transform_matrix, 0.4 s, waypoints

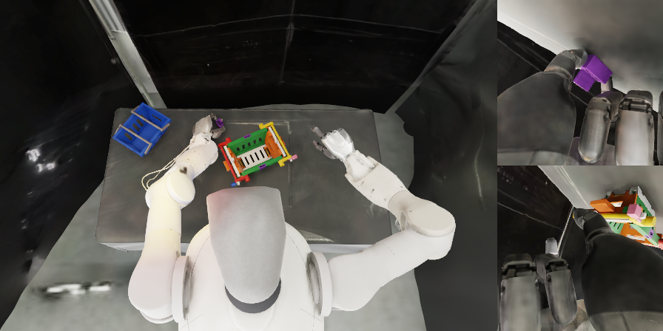R 516 -271 160, 64 37 -67, -65 -20 -73, 40, tips -52 -69 200, -48 -119 200, -25 -77 96, -5 -80 91, 13 -87 82. L 654 118 9, 42 -47 -78, 76 65 2, 33, tips -46 75 196, -46 118 197, -25 77 98, -4 79 93, 14 85 83. Camera 47 2 1210, 32 -1 -95, -3 -100 0
right matrix: 0.409 -0.649 0.642 0.516 -0.906 -0.204 0.371 -0.271 -0.110 -0.733 -0.671 0.160; gripper: 0.040; thumb: -0.052 -0.069 0.200; index: -0.048 -0.119 0.200; middle: -0.025 -0.077 0.096; ring: -0.005 -0.080 0.091; little: 0.013 -0.087 0.082
left matrix: -0.499 0.758 0.420 0.654 0.596 0.652 -0.469 0.118 -0.629 0.016 -0.777 0.009; gripper: 0.033; thumb: -0.046 0.075 0.196; index: -0.046 0.118 0.197; middle: -0.025 0.077 0.098; ring: -0.004 0.079 0.093; little: 0.014 0.085 0.083

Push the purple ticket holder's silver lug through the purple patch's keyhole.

right matrix: 0.408 -0.649 0.642 0.516 -0.906 -0.202 0.371 -0.271 -0.111 -0.734 -0.670 0.160; gripper: 0.043; index: -0.048 -0.118 0.200
left matrix: -0.498 0.758 0.421 0.654 0.596 0.652 -0.470 0.118 -0.631 0.017 -0.776 0.029; gripper: 0.000
